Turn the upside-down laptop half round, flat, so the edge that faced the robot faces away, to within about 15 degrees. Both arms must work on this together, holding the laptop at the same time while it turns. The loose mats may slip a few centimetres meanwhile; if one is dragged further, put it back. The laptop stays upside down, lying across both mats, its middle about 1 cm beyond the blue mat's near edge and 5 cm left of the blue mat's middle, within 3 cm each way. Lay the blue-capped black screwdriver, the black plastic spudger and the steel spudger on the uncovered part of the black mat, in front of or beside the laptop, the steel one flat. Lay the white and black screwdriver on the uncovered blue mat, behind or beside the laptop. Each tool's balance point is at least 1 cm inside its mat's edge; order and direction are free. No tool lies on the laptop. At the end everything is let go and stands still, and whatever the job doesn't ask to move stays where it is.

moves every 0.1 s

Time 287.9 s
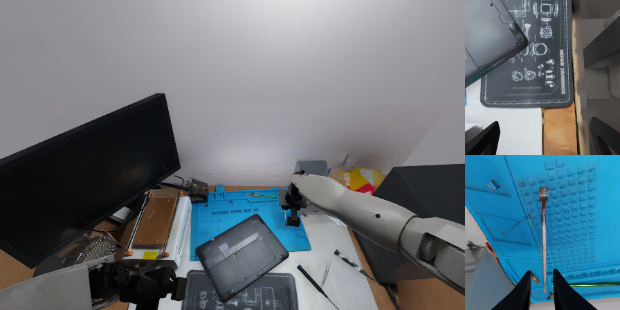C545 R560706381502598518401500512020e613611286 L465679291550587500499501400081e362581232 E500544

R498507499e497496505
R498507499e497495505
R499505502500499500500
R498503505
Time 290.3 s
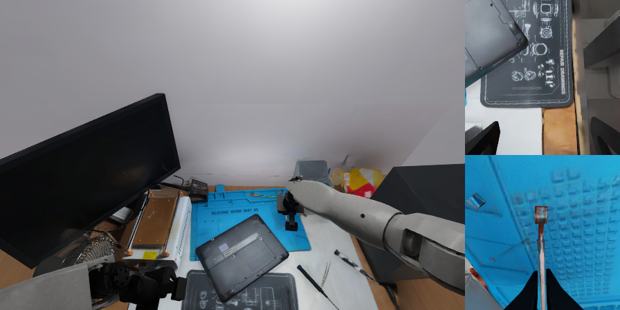C545 R561716381504599516401502510007e607611290 L465679291550587500499501400081e362581232 E500544

R497500499500500501495
R496500499500500502495
R496500499500500502495
R496500499500500502495
R495494499500500502506
R495488499
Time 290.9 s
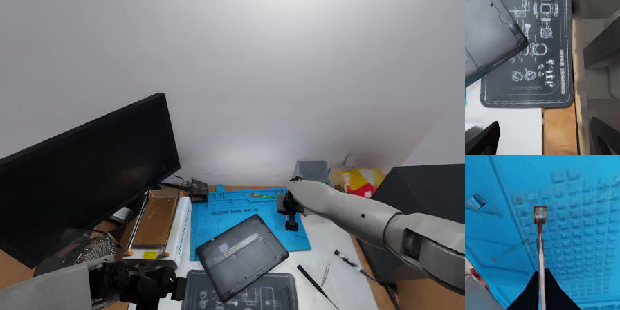C545 R560716381503599516401502510006e608610290 L465679291550587500499501400081e362581232 E500544

R498477500
R500469500
R502469504
R504475505
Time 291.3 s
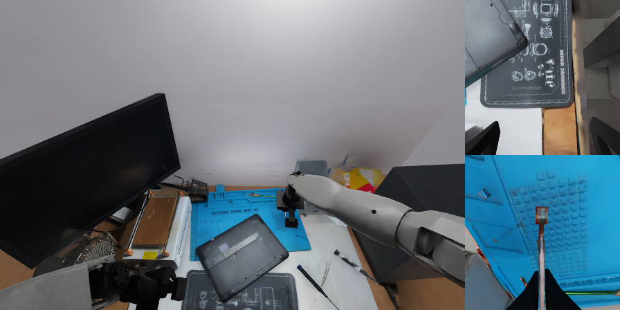C545 R558707380502599516400500509006e612608289 L465679291550587500499501400081e362581232 E500544

R503487502
R504495500
R503499500
R502499499
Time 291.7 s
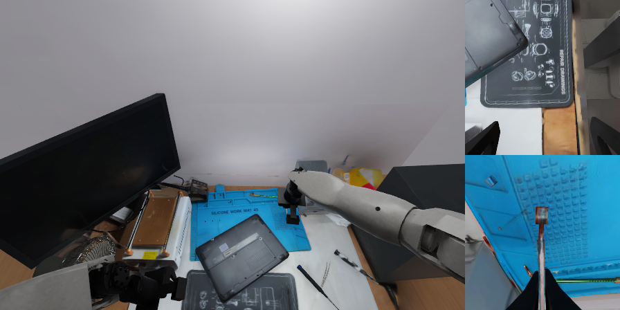C545 R559704381502599517401500510006e614606290 L465679291550587500499501400081e362581232 E500544

R502499499
R502499499
R502499499
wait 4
R499499494
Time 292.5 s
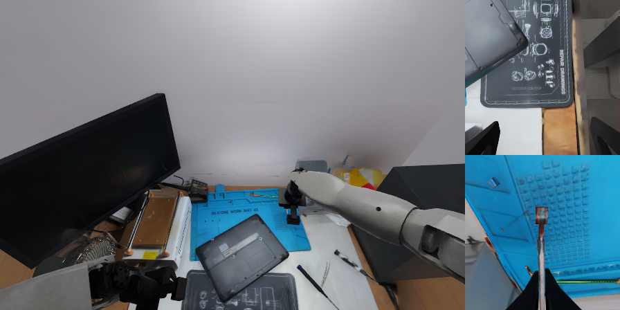C545 R559704381502599516401500510006e615607289 L465679291550587500499501400081e362581232 E500544

R497499488
R495499476
R494499468501499500500
R496500476
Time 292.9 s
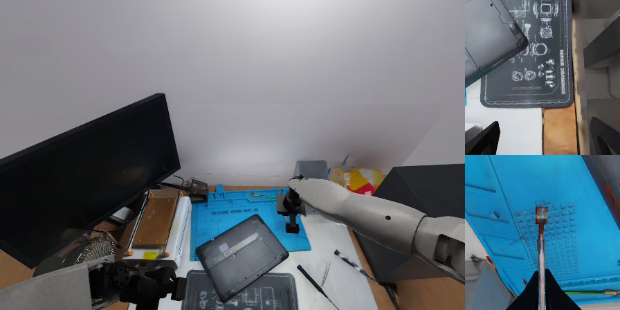C545 R556704371501599517400500509006e619607285 L465679291550587500499501400081e362581232 E500544

R498500476
R497499472
R492498464
R493499463
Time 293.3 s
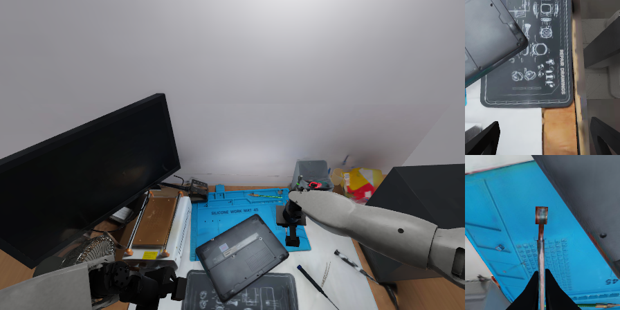C545 R554703360502599517400501509006e625608280 L465679291550587500499501400081e362581232 E500544

R493499463
R493499464500499500500
R493499464
R493499463
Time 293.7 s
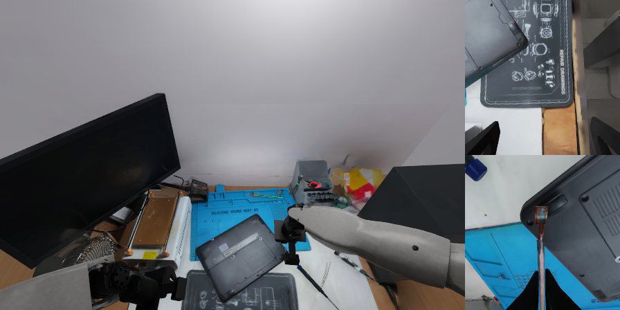C545 R551703345502599517400500508006e630609275 L465679291550587500499501400081e362581232 E500544

R493499463
R494500464501499500500
R493499464
R493499464
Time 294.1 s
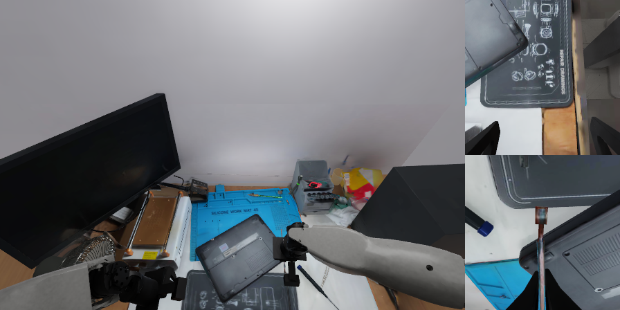C545 R548703330502599517400500507006e634610270 L465679291550587500499501400081e362581232 E500544

R492499464
R492499464500499500500
R493499463
R493499464
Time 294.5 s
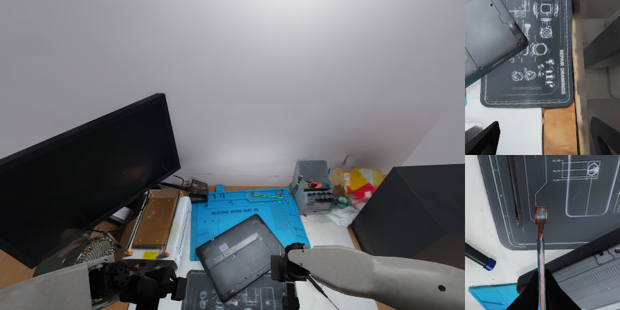C545 R544703316502599517400500506006e636612265 L465679291550587500499501400081e362581232 E500544

R493499464501499501500e505508481
R492500465e504509481
R493508462
R493512465
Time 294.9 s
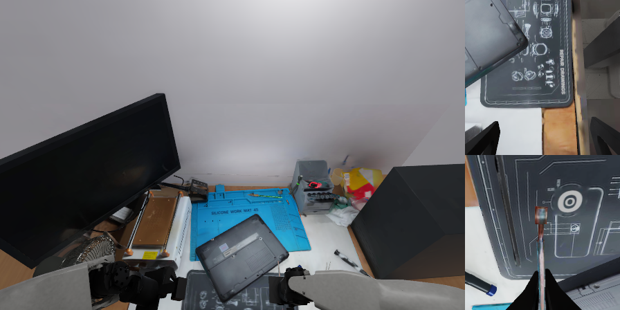C545 R542705302501598518400500505006e638615258 L465679291550587500499501400081e362581232 E500544

R494509477
R495513482
R495519486e493513486
R494519490e492514487
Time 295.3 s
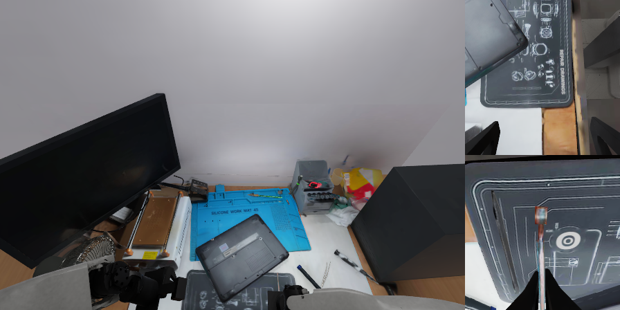C545 R541711295501598518400500506006e637618254 L465679291550587500499501400081e362581232 E500544

R495518490
R497511495
R497504501
R497500504501499500517
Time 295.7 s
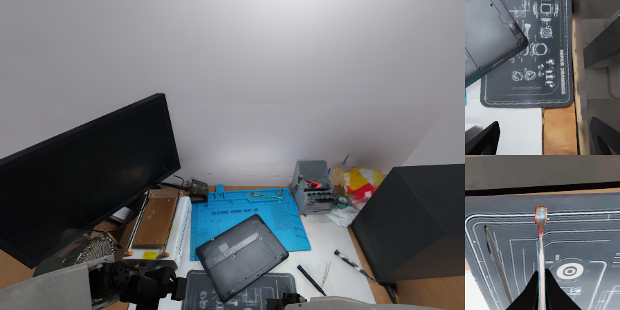C545 R540716292501599517400501505008e636621252 L465679291550587500499501400081e362581232 E500544

R497499503501499500517
R497498503501500501511
R497498503
R498498502
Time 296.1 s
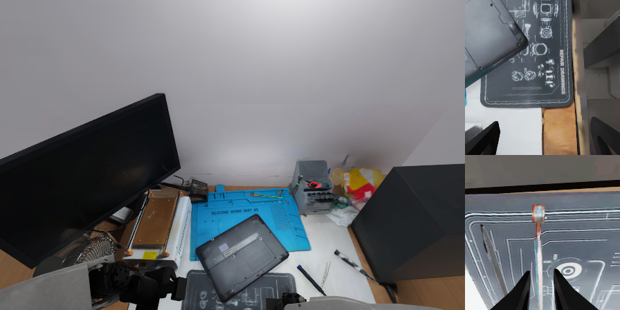C545 R540716292501599517400500505021e635621252 L465679291550587500499501400081e362581232 E500544

R498498502
R498493502
R498489502
R500481502
R500473502e506495497
R502477502e506495497
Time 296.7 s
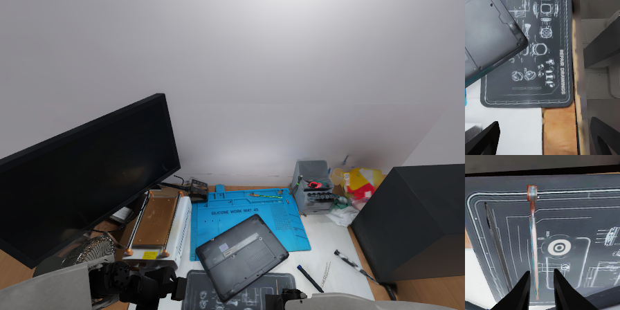C545 R539708294500598519400499505021e636620252 L465679291550587500499501400081e362581232 E500544

R503484500
R502494495
R502498498
R502499499
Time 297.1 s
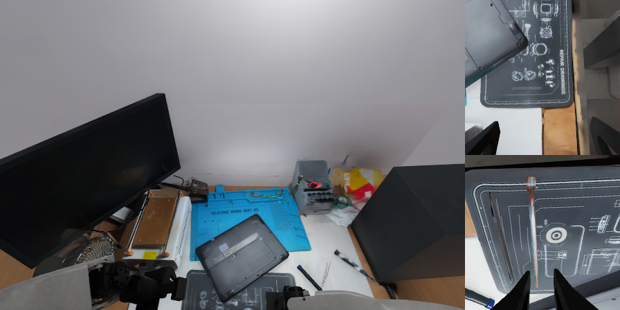C545 R539705294500598519400499505021e637619252 L465679291550587500499501400081e362581232 E500544

R502499499
R502499499
hold
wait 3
R503499502500502500500
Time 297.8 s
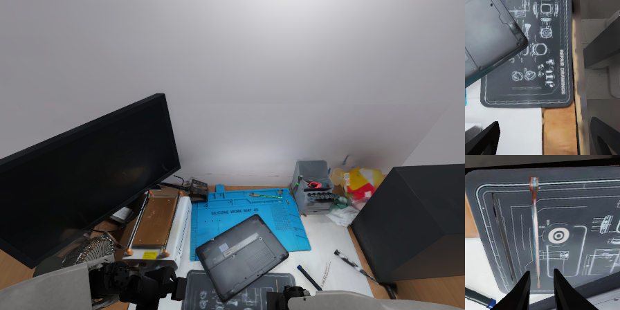C545 R539705294500598518400499505021e638619252 L465679291550587500499501400081e362581232 E500544

R505499503500504500500
R511499505499509500500
R515498507499514500500
R520498510500517500500
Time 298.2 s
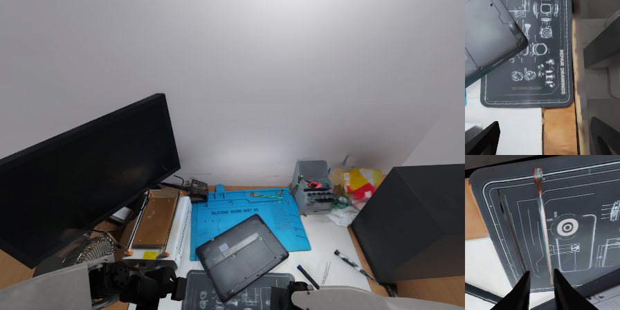C545 R543704296502599517402499519021e639618251 L465679291550587500499501400081e362581232 E500544

R522499509500519500500
R524500509499520500500
R524500509499520500500
R524499510499520500500
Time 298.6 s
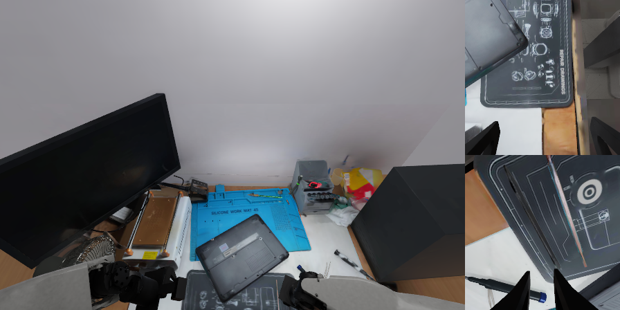C545 R552704300506599515411499546021e642617248 L465679291550587500499501400081e362581232 E500544

R524499509499520500500
R524500509499520500500
R523500509499520500500
R523500509499520500500
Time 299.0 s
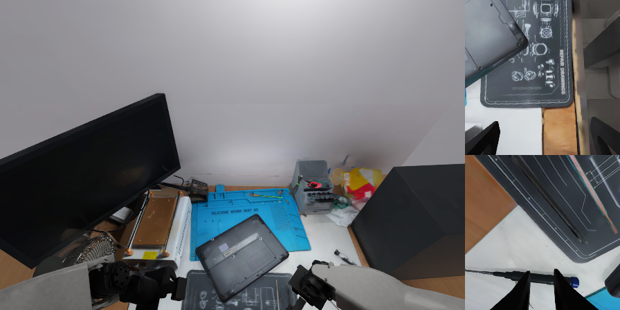C545 R561704305509599511428499569021e644616245 L465679291550587500499501400081e362581232 E500544

R523499510500520500500
R524499509500520500500
R524500509499520500500
R524500509499520500500
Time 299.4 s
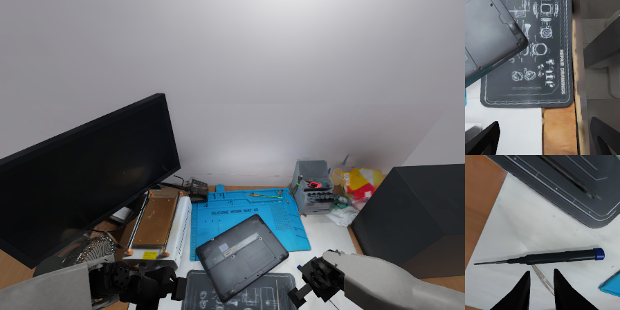C545 R570703309511599507450499587021e646615243 L465679291550587500499501400081e362581232 E500544

R523500510500520500500
R523500509500520500500
R523501509500520500500
R523501510500520501506
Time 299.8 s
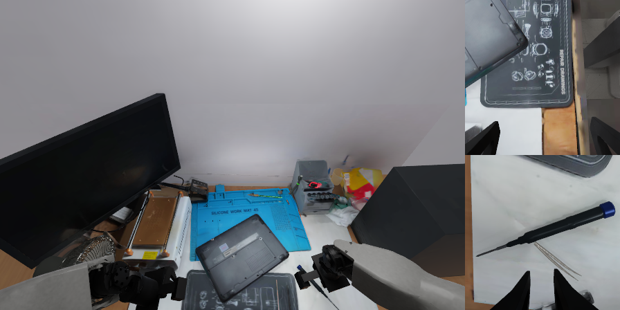C545 R579703313512599503477500597022e647614241 L465679291550587500499501400081e362581232 E500544

R523501510500520501506e499505488
R524502509500520500507e497506488
R521505505499520500500
R518505504499520501505
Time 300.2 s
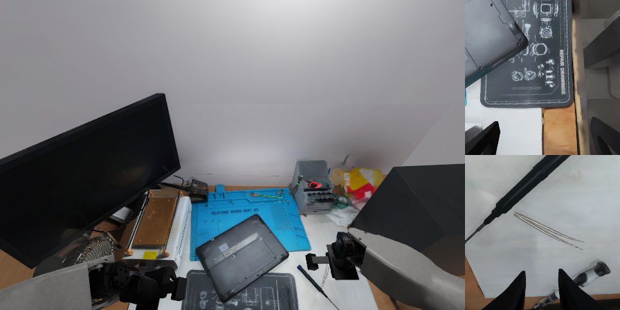C545 R590703318512599500506499600030e647616237 L465679291550587500499501400081e362581232 E500544

R518503507500520501500
R520501510500520501505
R520501510500520501500e491512490
R519502509500519501505e489514488
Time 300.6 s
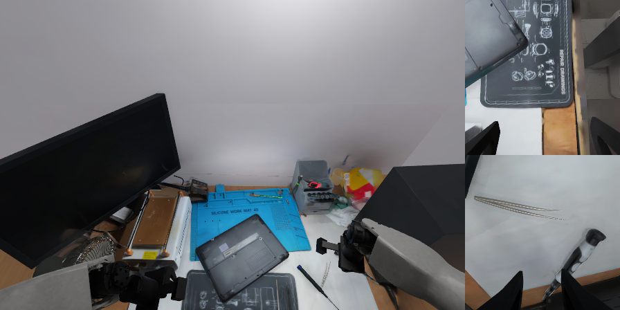C545 R599701325511599499535498594035e645619234 L465679291550587500499501400081e362581232 E500544

R516506504499519501500
R514507501498518501505
R510507501499515501500
R504508500499513502500e462534481
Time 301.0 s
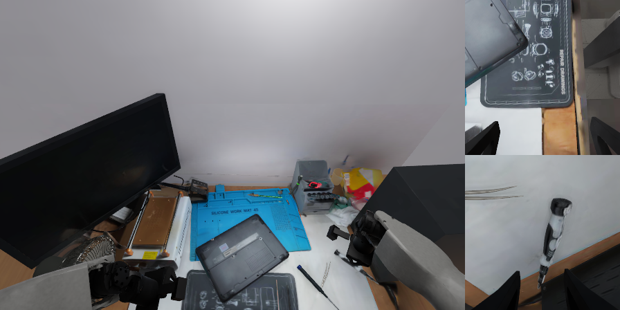C545 R608701329510599497556497583039e637628229 L465679291550587500499501400081e362581232 E500544

R496510494498507502500
R495508496499506502500
R501503500500506501500
R507499505501507500500
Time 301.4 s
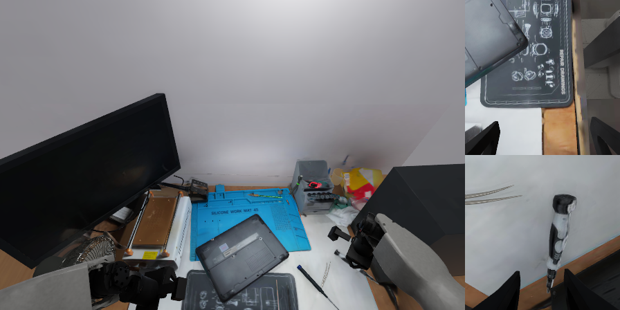C545 R609703328508600495563499578039e629634226 L465679291550587500499501400081e362581232 E500544

R504500503500507501500
R500502501500505501500
R499504499499505501500
R502502500499505501500e481510498
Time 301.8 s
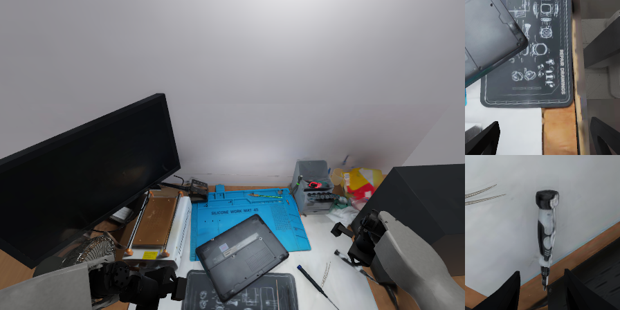C545 R611703329507600494568499573039e624637226 L465679291550587500499501400081e362581232 E500544

R500501501500504501500
R496502500
R495502498
R498501499
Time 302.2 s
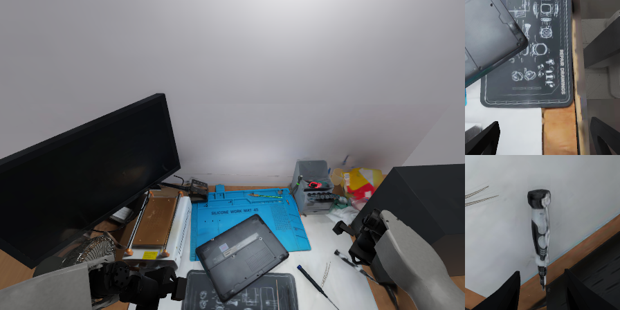C545 R612703330507600494570499571039e621639226 L465679291550587500499501400081e362581232 E500544

R498500499
R498500499
hold
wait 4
R500505501
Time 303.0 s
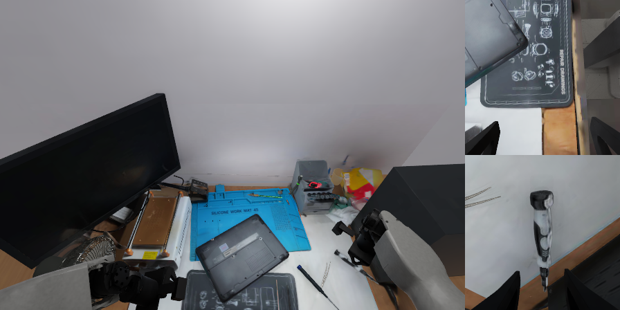C545 R612704330506600494570500571039e620640226 L465679291550587500499501400081e362581232 E500544

R500511501500498500500
R499520501500497500500
R498525502500497500500e473512501
R497522501e471512500
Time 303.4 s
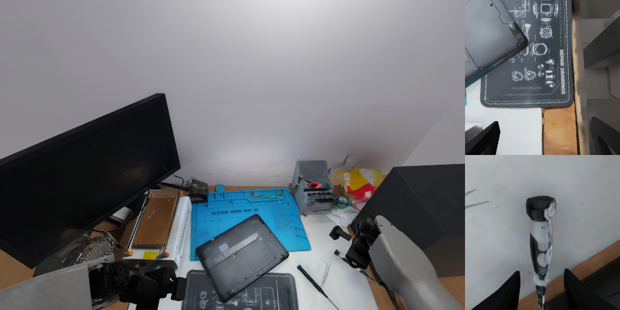C545 R612712330508600494568499574039e615642226 L465679291550587500499501400081e362581232 E500544

R493517500
R495511498
R501505500
R502500502500500500495e489503500
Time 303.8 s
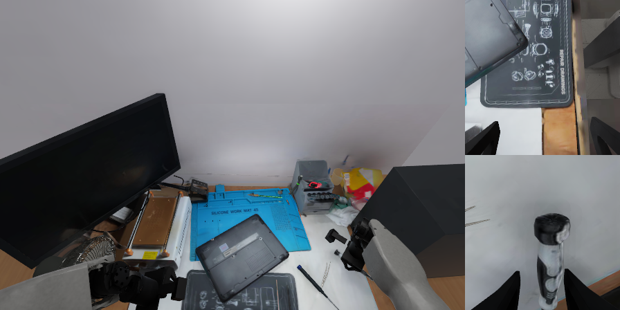C545 R611716330507600494567500574039e610645226 L465679291550587500499501400081e362581232 E500544

R502499501500500500495e490503500
R497499501500500501490
R497500499500499501490
R500499499500500500490
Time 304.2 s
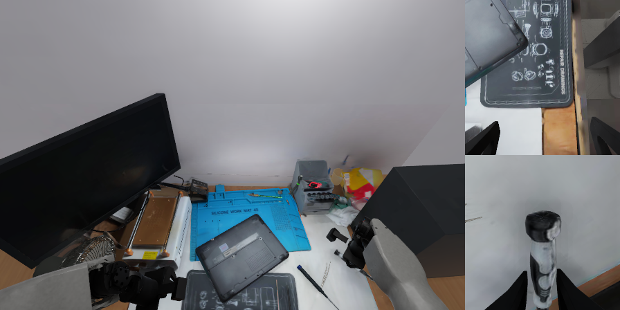C545 R611716330507600494567499574025e608646226 L465679291550587500499501400081e362581232 E500544

R500499500500500500490
R500499500500500500490
R501498501500500500491
R501498501500500500492
